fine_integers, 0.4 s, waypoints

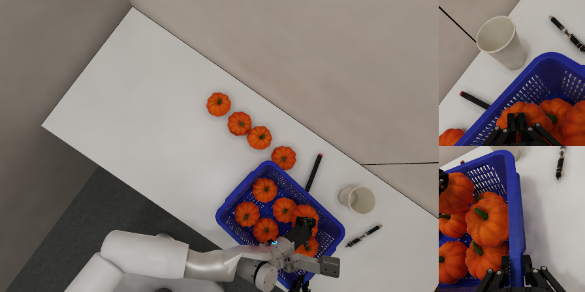R 463 -223 92, 78 19 -59, -6 -92 -38, 17. L 618 -124 132, 72 -33 -61, -63 -68 -37, 5. Camera 566 191 1012, 6 5 -100, 63 -78 0
46302,-22288,9226,-25303,3155,-12049,1693,61763,-12378,13157,-25033,12497,-13711,466

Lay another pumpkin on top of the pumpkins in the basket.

46290,-22287,9207,-25297,3160,-12043,0,61847,-12439,11920,-25063,12522,-13675,0
